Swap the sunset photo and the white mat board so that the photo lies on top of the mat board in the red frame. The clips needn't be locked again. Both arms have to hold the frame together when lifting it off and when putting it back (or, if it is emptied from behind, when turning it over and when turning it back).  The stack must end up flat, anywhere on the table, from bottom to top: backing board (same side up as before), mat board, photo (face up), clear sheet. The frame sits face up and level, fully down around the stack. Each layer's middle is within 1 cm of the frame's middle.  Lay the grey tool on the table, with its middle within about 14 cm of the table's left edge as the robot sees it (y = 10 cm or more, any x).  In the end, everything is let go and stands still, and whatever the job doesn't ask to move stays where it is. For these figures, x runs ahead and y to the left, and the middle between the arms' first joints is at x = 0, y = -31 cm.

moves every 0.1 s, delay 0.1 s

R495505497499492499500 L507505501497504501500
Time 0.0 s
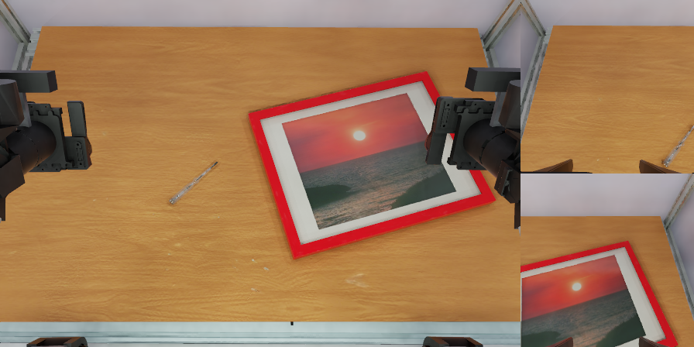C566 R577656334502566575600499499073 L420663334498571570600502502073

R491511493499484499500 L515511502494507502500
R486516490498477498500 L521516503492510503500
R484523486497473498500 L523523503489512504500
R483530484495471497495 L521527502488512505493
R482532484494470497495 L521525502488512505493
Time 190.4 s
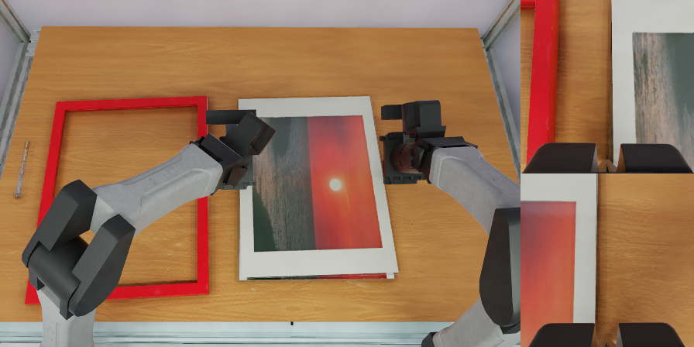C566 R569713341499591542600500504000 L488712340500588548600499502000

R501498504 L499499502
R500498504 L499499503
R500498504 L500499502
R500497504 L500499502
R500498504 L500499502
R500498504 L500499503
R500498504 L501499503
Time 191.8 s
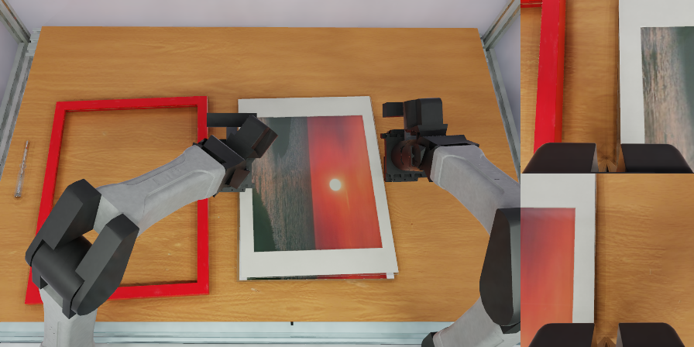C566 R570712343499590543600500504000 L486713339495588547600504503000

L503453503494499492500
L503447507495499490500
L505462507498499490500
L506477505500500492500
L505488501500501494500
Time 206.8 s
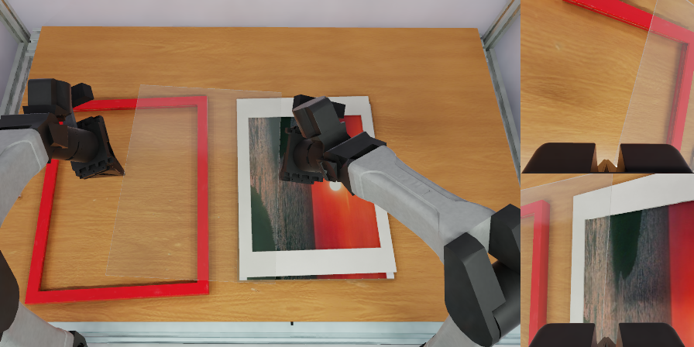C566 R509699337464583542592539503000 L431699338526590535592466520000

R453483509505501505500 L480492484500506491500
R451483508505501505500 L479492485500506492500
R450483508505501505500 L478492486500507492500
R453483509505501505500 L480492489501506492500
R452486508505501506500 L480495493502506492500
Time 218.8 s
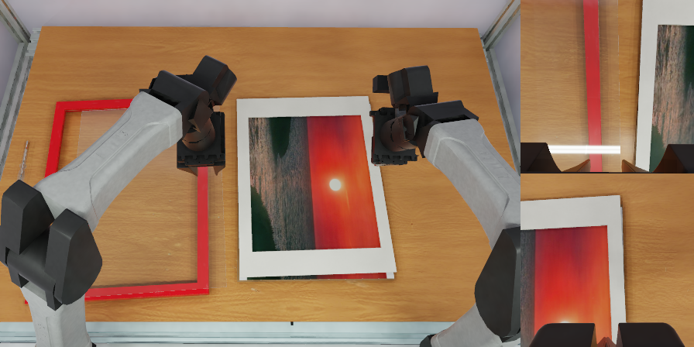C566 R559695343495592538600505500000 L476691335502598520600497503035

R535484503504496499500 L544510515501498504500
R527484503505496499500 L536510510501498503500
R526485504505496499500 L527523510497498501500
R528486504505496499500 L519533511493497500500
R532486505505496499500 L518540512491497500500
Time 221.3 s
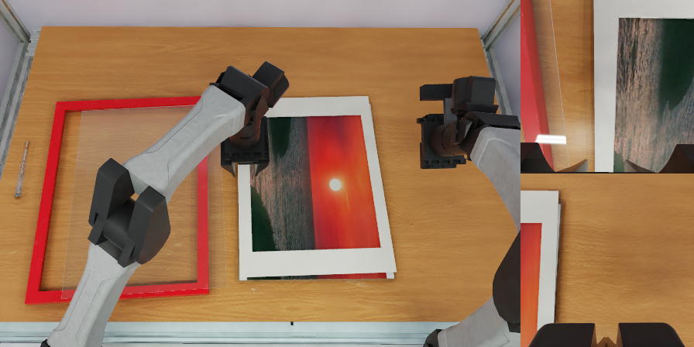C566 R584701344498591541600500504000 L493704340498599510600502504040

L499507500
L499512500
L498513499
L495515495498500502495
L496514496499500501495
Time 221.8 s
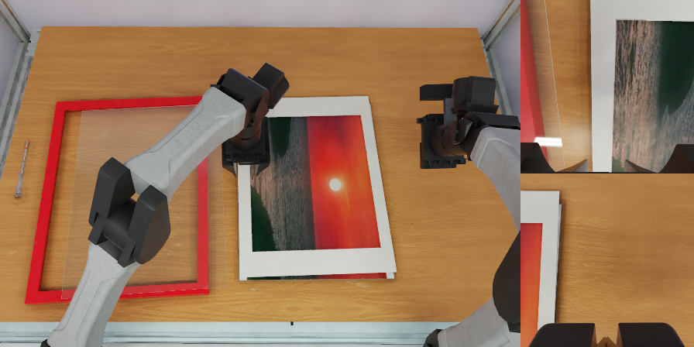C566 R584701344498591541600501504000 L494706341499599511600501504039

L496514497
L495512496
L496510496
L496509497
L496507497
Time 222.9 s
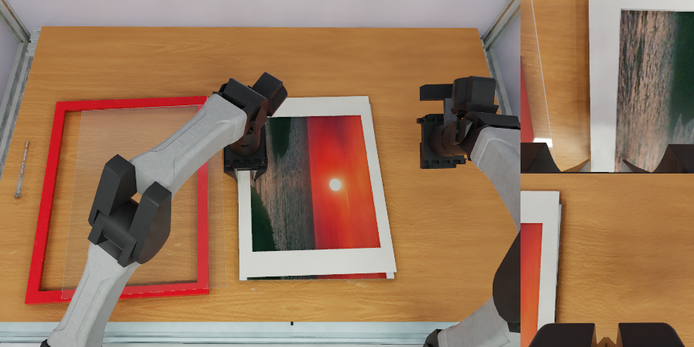C566 R584701344498591541600501504000 L493712341499599511600501505035

L497502497
L497502497
L497502496
L498501497
L498501497
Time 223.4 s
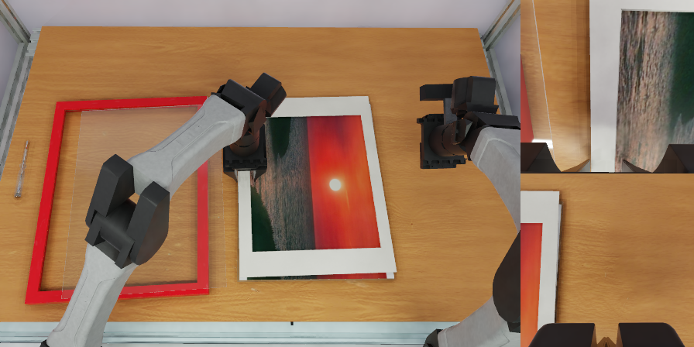C566 R584701344498591541600501504000 L493712341499599511600500505035

L499501498
L499501499
L499501499
L499501499
L499501499
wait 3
L500501499499500501492
L500500499499500501492
L500500501500501501489
L503500505502501499494
L503500505502501499495
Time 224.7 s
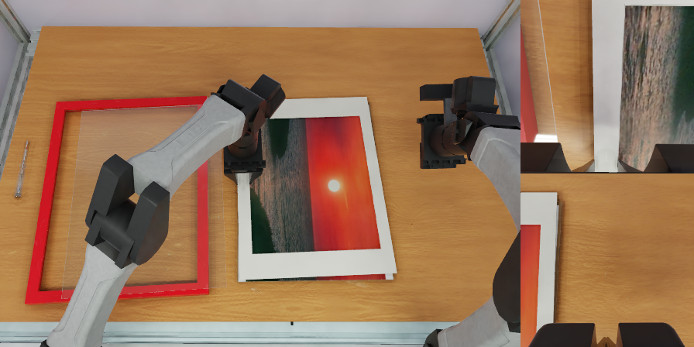C566 R584701344498591541600501504000 L492712339498600509600502505024

L503500504
L503500504501500499506
L503500504502500499490
L502500503
L502500503
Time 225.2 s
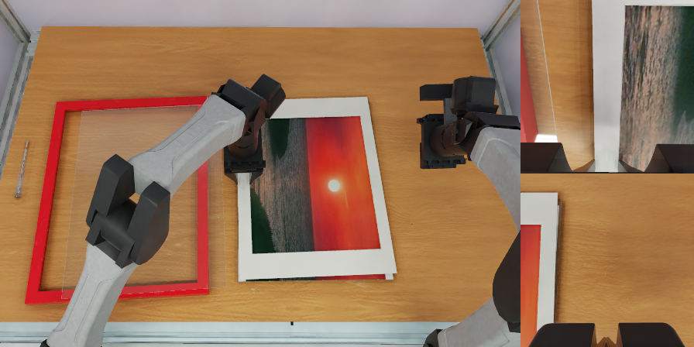C566 R584701344498591541600501504000 L492712339498600508600502504023

L502500502
L502500502
L501500502
hold
hold
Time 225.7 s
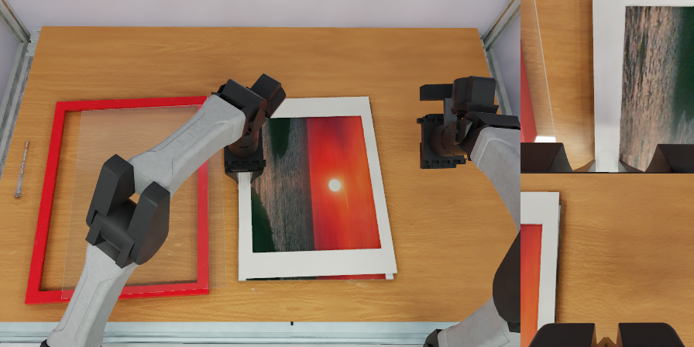C566 R584701344498591541600501504000 L492712340498600509600501504023

hold
L500495500
L500490500
L500479500
L501468501
L499459498
L499456496
L493456488
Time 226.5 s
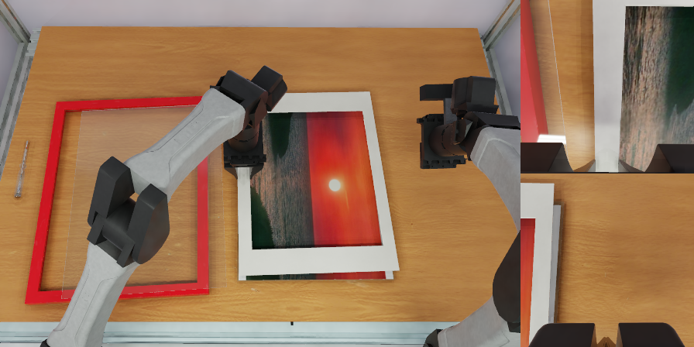C566 R584701344498591541600501504000 L492706340497600509600503504023

L490452485502500498490
L492454488503500497490
L495460491503499496490
L496470493502499497490
L496478492
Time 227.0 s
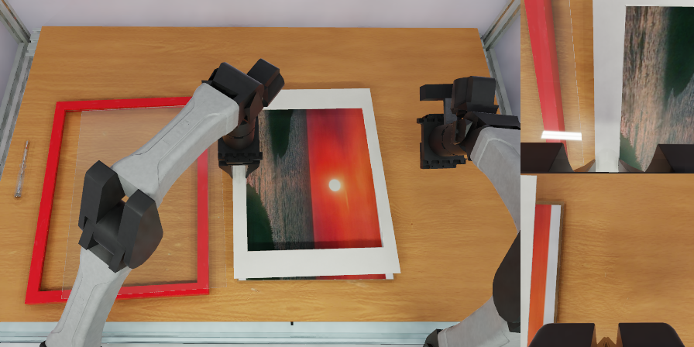C566 R584701344498591541600501504000 L490699337496600509600503504023

L496479492
L496479492
L498479495502500498490
L500483498502500497490
L500491499
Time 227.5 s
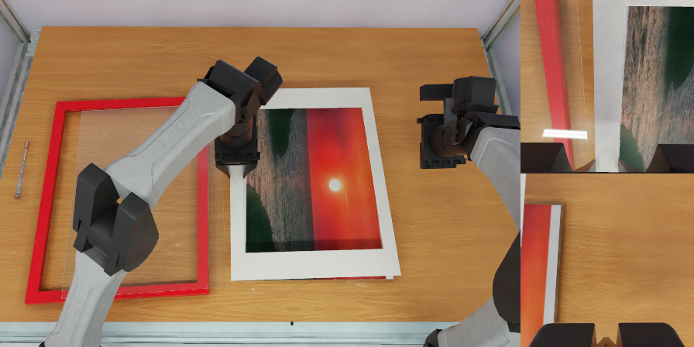C566 R584701344498591541600501504000 L489695336497599510600503504023

hold
L499504499
L500504499
L500503500
L500503500
L501502500
L501502500
L501502500
hold
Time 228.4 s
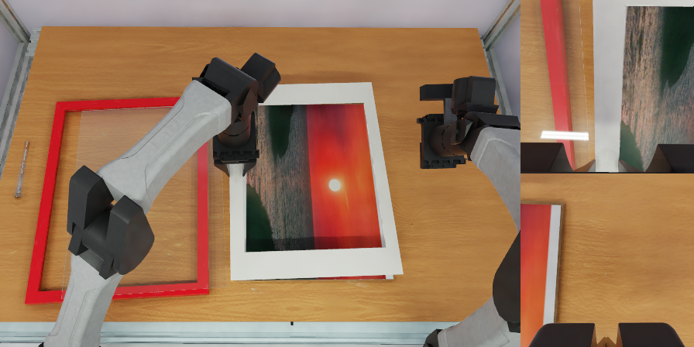C566 R584701344498591541600501504000 L489693336498599510600502504023

L500502500
L488498500
L476495499
L463492500
L458484502503501499490
L468482502505502498490
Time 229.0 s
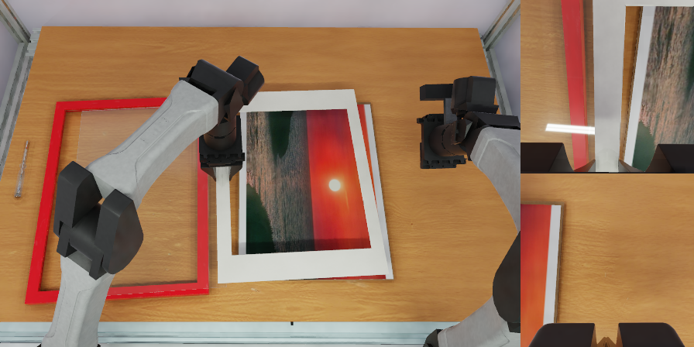C566 R584701344498591541600501504000 L480695334496600506600504506023

L469486501505503498490
L467492499503503499490
L462495497502503499490
L459495499502503499490
L458493499503503499490
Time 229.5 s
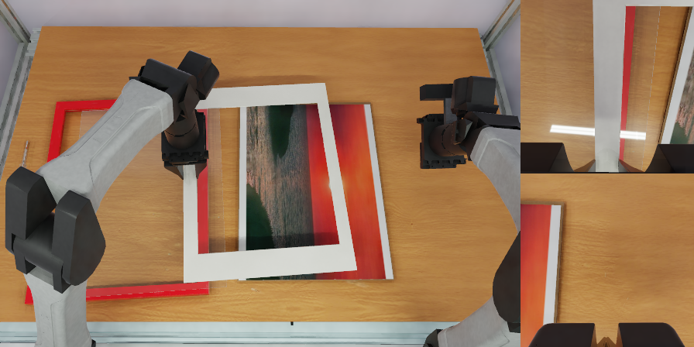C566 R584701344498591541600501504000 L465693334497600507600503508023

L461493499503504499490
L460494499503504499490
L460495499503504499490
L461495499503504499490
L460495499503504500490
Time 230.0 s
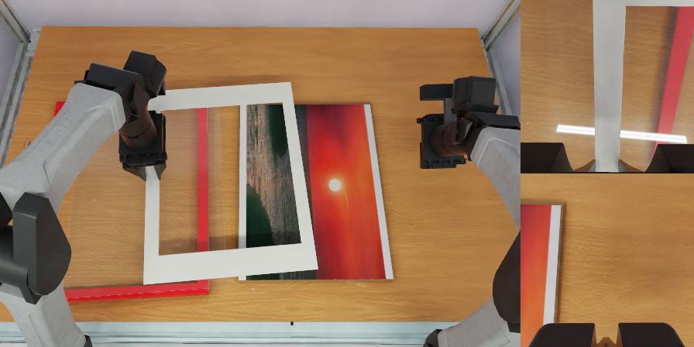C566 R584701344498591541600501504000 L447693333498600507600502509023

L460495499503505500490
L461496499503505500490
L460496499503505500490
L459496499503505500490
L460496500503504500490
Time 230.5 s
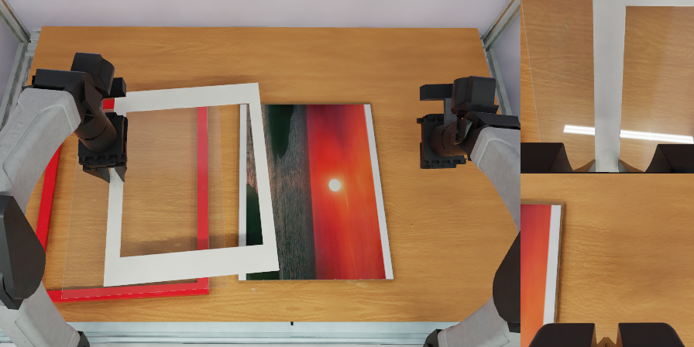C566 R584701344498591541600501504000 L430694333498600507600501509023

L460499500503504500490
L461501500503505500490
L465502499502505500490
L475508499502505500490
L486514501502505500490
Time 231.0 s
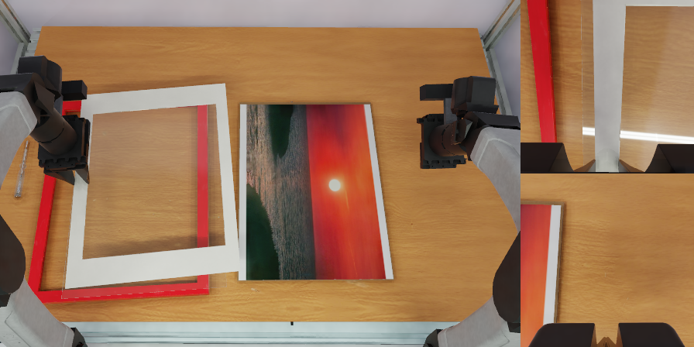C566 R584701344498591541600501504000 L413695332499600508599501510023

L493517499501505500490
L497511499500504500490
L497511499
L496511501
L496513500
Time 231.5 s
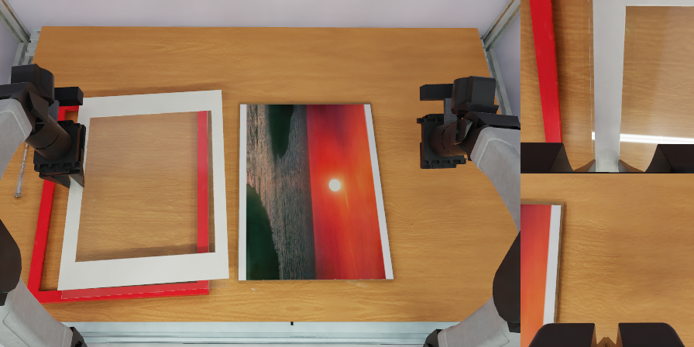C566 R584701344498591541600501504000 L410700332499600509600500507023

L497513499
L497514499
L497515499
L497516499
L498514498
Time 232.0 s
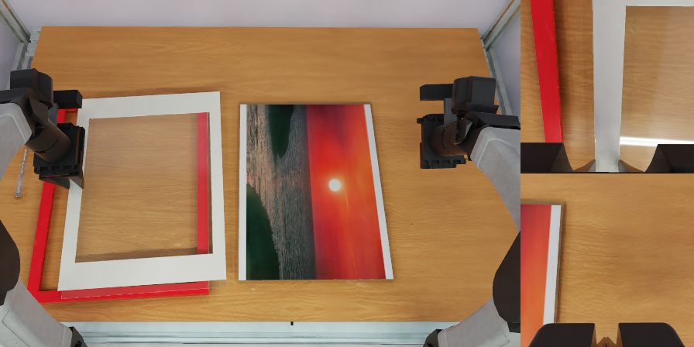C566 R584701344498591541600501504000 L409702333499599511600500507023

L499512498
L500510499
L500509499
L500509499
L500509499
L500507499
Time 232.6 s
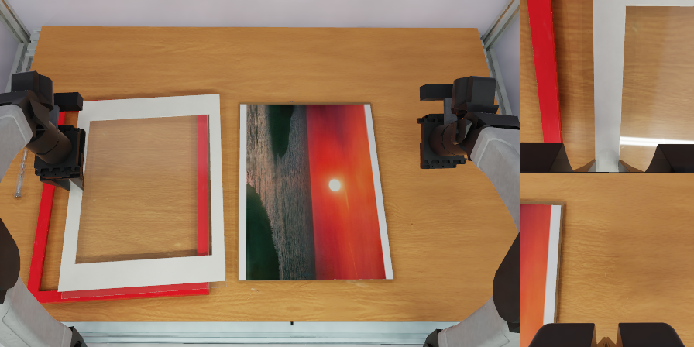C566 R584701344498591541600501504000 L408704332499599510600500506023

L500504499
hold
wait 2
L498501500
L495502500
L495505500
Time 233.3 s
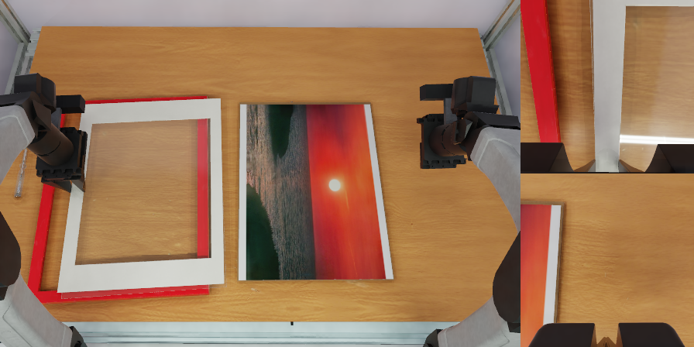C566 R584701344498591541600501504000 L408705332499600509600500505023

L496507499
L499507499
L500504499
hold
hold
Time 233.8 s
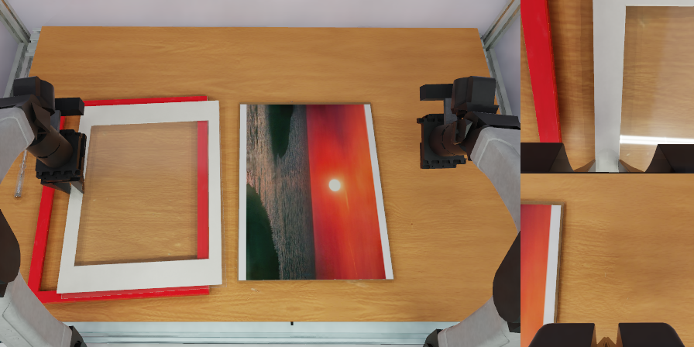C566 R584701344498591541600501504000 L407707332499600509600500505023

hold
L500501500
hold
L500501499500500500514
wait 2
L499500500501500500487
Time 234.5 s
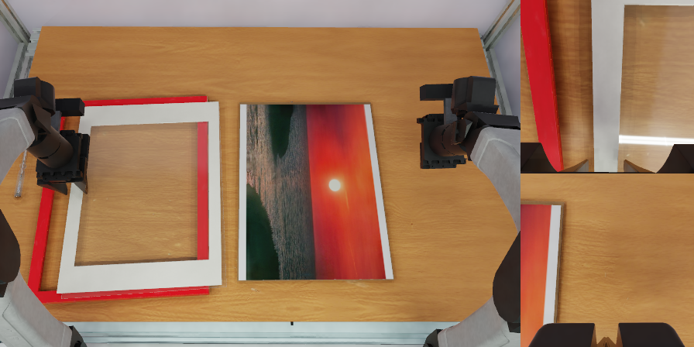C566 R584701344498591541600501504000 L407708332499600509600500505037

L499500500500500500490
hold
hold
hold
hold
L499499500500500500513
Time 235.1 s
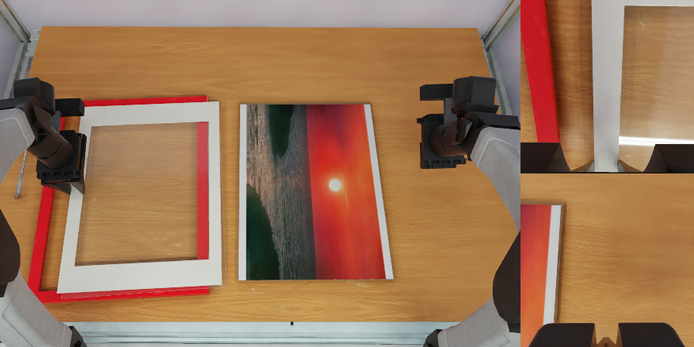C566 R584701344498591541600501504000 L407708332500600509600500505025

L499499500500500500513
L500499500500500500507
hold
hold
hold
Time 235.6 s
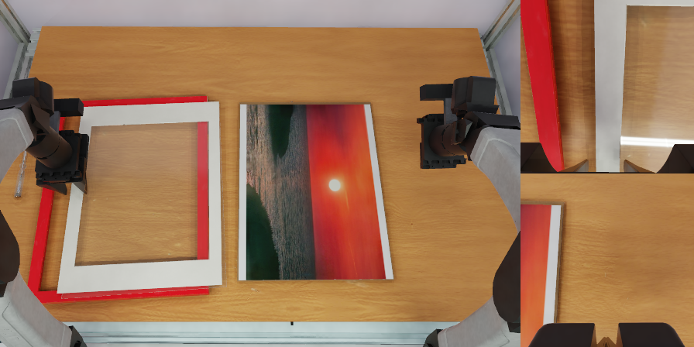C566 R584701344498591541600501504000 L407708332500600509600500506039

hold
L501484501
L501469501
L500456507503500501500
L498460515507500502500
L511465516510500502495
L526467512510500501495
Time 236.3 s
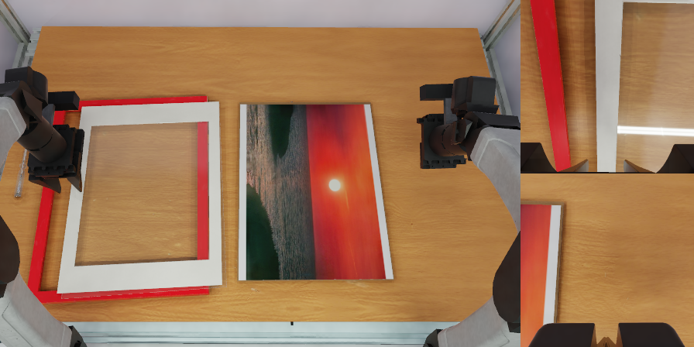C566 R584701344498591541600501504000 L407700330501600504600499506037

L534466510510499501500
L542471513511499500496
L543477514512498500500
L545483511511497500500
L534486509510497500505
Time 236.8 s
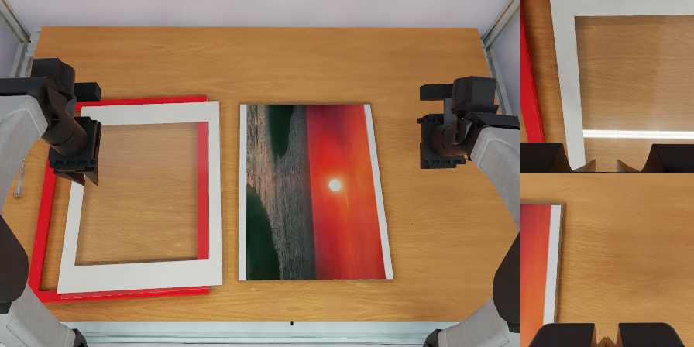C566 R584701344498591541600501504000 L421694332501600510600499503025

L534488506509497500496
L537491503508496500500
L543492504508497500500
L534492502507497500500
L532491503507496500496
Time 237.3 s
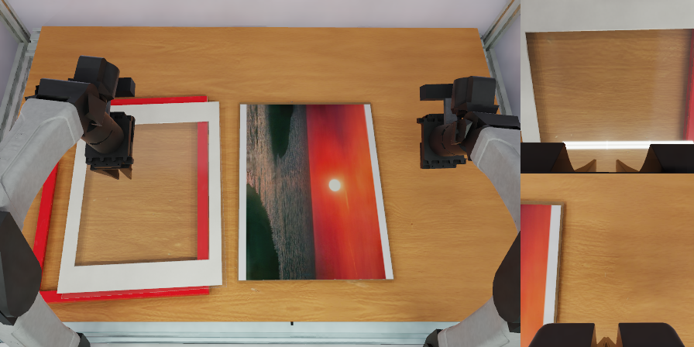C566 R584701344498591541600501504000 L437693334503599517600497501022

L534491504508496500500
L541491505509496500500
L533491504508497500500
R497500499 L533492505508496500495
R495501498499500502500 L535492508509496500495
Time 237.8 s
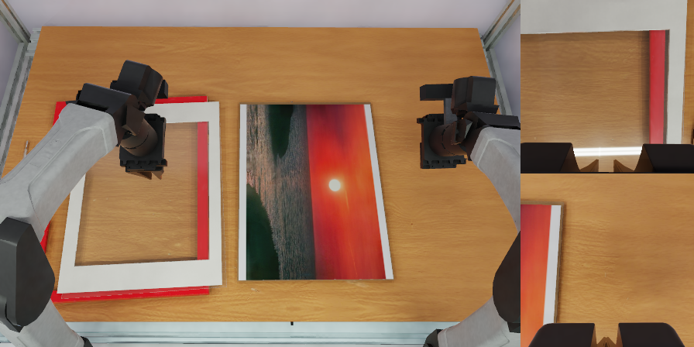C566 R584701344498591541600501504000 L451693334504598522600496501016

R493502498 L542492509510496500500
R493502498 L535492508508497500500
R488504496499501504500 L535492512508496499500
R484505494499501506500 L538494514508496499500
R479506493499501507500 L545495514509497499500
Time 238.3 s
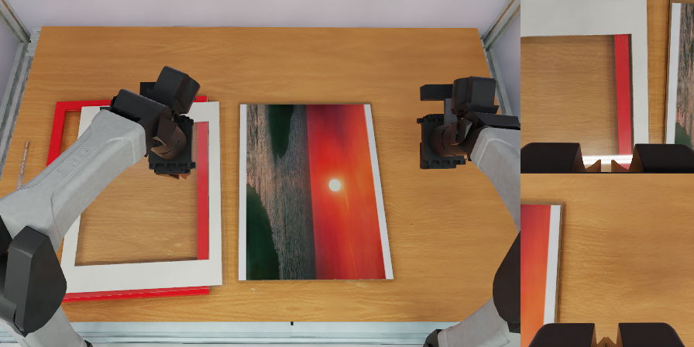C566 R583702344497591541600502503000 L464692335504596528600496501011

R479505495500500506500 L537495511508497499500
R477504495500500507500 L536496511508497499489
R476505494500500508500 L538497513509496499489
R476505494499500508500 L543499513510496499500
R478504494499500507500 L537499510508497499500
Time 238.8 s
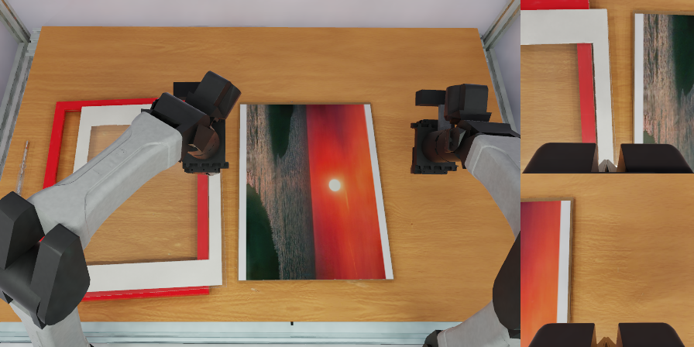C566 R578703342493591541600507501000 L479693336504594534600495500000

R479504495499500506500 L524506509506497499500
R481503496500500506500 L513511510506496499500
R482503496500500506500 L508514509505496499500
R484503495499499505500 L504518502502497501500
R485503496499499504500 L502520498
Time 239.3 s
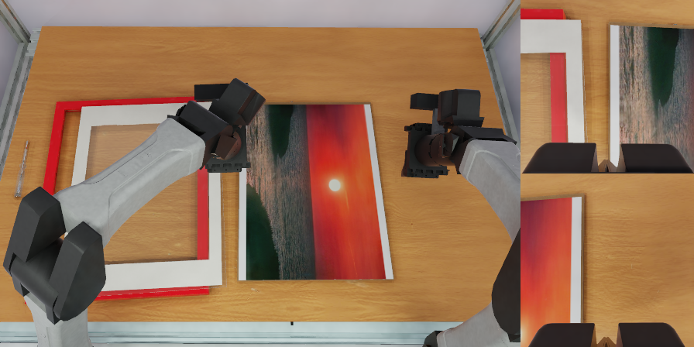C566 R574704341489590541599512500000 L487696339507591540600493501000

R485502497499499504500 L503519497
R486502496499499504500 L504516498
R487502496499499504500 L504515498
R487503496499499504500 L504515498
R487502497500499503500 L503516497
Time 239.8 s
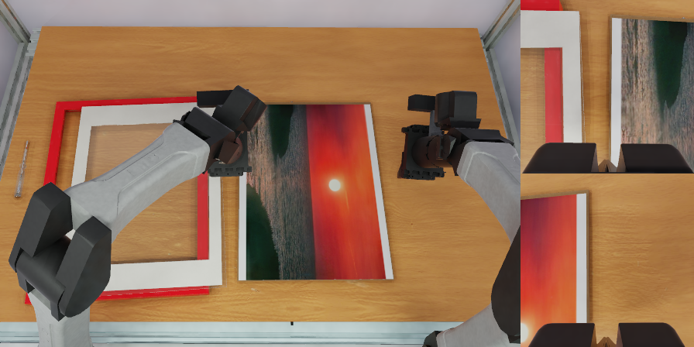C566 R572705340487590541599515499000 L488701339506592540600493501000

R488502497500499503500 L503513497
R489501497 L503510497
R491501498 L503507498
R491501498 L503506499
R491501498 L502506499
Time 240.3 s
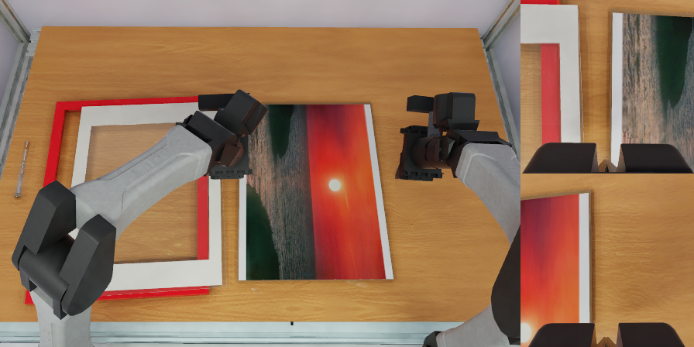C566 R571705340486590541599516499000 L488703339506592540600493501000

R493501498 L502505498
R495501499 L501503499
R498500500 L500501500
hold
hold
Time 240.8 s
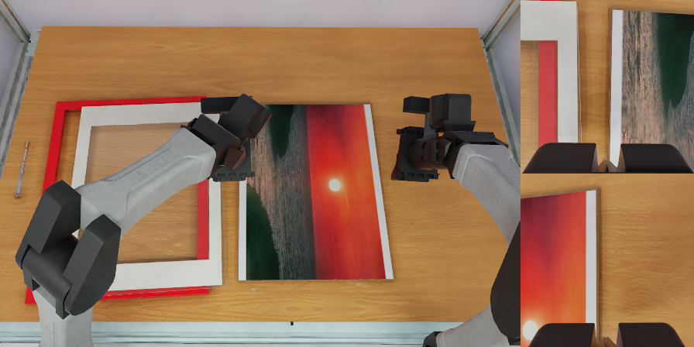C566 R569705340484590541598518500000 L488704339504592540600495502000

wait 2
R496503500500500497500 L499505500500500496500
R491506500500499494500 L499511501500500493500
R491509500500500493500 L497513498499500492500
R496511499499501494500 L498507498498501491500
R502512499498503494500 L497501501499500490500
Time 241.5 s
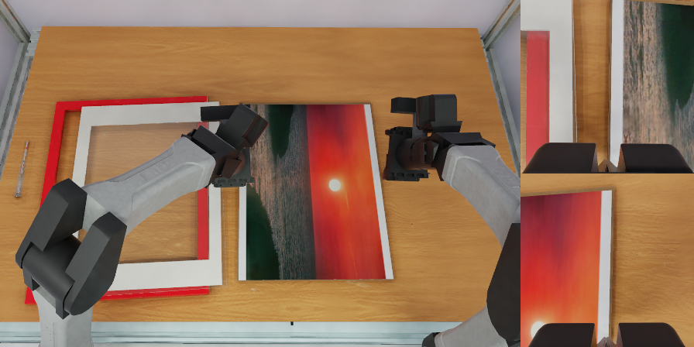C566 R565706340484590542599516504000 L489711338507591541600491502000

R505510499498503495500 L498494503500500492500
R505512498498502496500 L497496501500500492500
R505514498497502497500 L497499501500500493500
R505515497497501497500 L496502501499500492500
R504516498497501498500 L495504501498500493500
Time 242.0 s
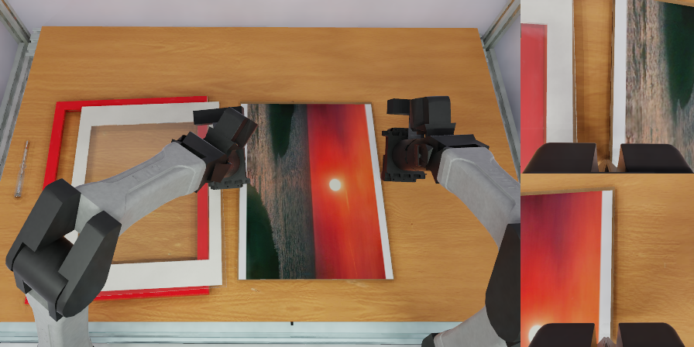C566 R564707341487589543599513502000 L489712339515589542598483502000

R505516496496501498500 L495504499498500495500
R504515496496501498500 L494504498497500497500
R505514496496501497500 L494503497
R505514496496501497500 L494503498
R504513497496501498500 L494504498
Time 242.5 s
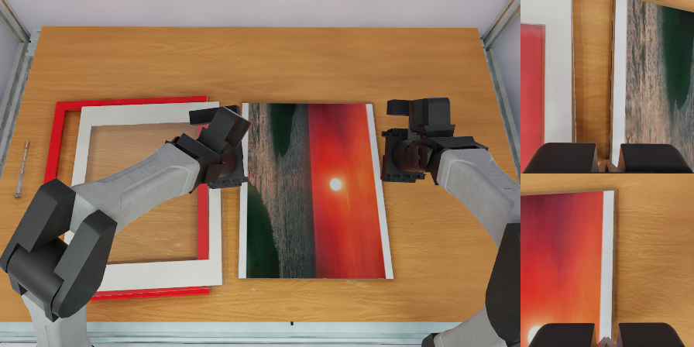C566 R564707341487589544599513502000 L489712339519589542597478502000

R504513497496501498500 L494504498
R504511497497501498500 L494503498
R503507498 L495503497
R502503500 L495503498
L495503498
